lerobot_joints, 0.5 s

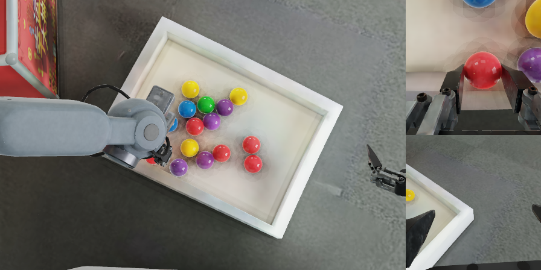R joints -120 49 44 114 33 -3 -7, 310 -340 240, 79 21 -58, 27 -96 1, 101. L joints 8 -57 83 -92 -118 27 -49, 290 104 55, 0 0 -100, -41 -91 0, 38. Camera 122 -8 1188, 19 1 -98, 4 -100 0
{"right_j1.pos": -120.2, "right_j2.pos": 48.8, "right_j3.pos": 43.6, "right_j4.pos": 113.7, "right_j5.pos": 33.4, "right_j6.pos": -2.6, "right_j7.pos": -7.5, "right_grip.pos": 100, "left_j1.pos": 8.4, "left_j2.pos": -57.5, "left_j3.pos": 82.8, "left_j4.pos": -91.6, "left_j5.pos": -118.0, "left_j6.pos": 26.7, "left_j7.pos": -48.6, "left_grip.pos": 37}

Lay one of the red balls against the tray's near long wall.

{"right_j1.pos": -120.2, "right_j2.pos": 48.8, "right_j3.pos": 43.6, "right_j4.pos": 113.7, "right_j5.pos": 33.4, "right_j6.pos": -2.6, "right_j7.pos": -7.5, "right_grip.pos": 100, "left_j1.pos": 7.0, "left_j2.pos": -58.9, "left_j3.pos": 86.4, "left_j4.pos": -90.2, "left_j5.pos": -118.8, "left_j6.pos": 24.5, "left_j7.pos": -46.6, "left_grip.pos": 33}
